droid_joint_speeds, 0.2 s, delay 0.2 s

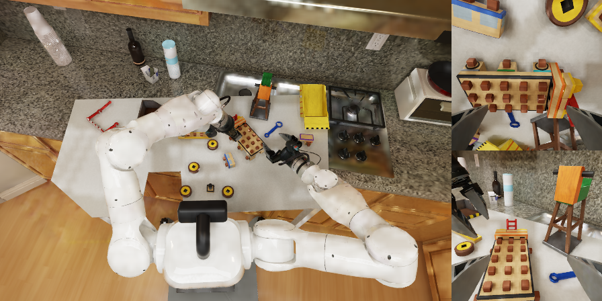R joints -62 31 32 -129 91 -21 13, 432 -271 166, 83 48 -28, 51 -86 4, 86. L joints -42 -84 44 -79 50 -42 12, 503 -112 143, 26 -38 -89, 83 56 0, 86. Camera -117 -39 1085, 48 -3 -88, -3 -100 2

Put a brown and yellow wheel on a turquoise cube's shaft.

[-0.76, 0.07, 0.50, 0.04, 0.12, -0.32, -0.04, 0.00, 0.00, 0.00, 0.00, 0.00, 0.00, 0.00, 0.00, 0.00]
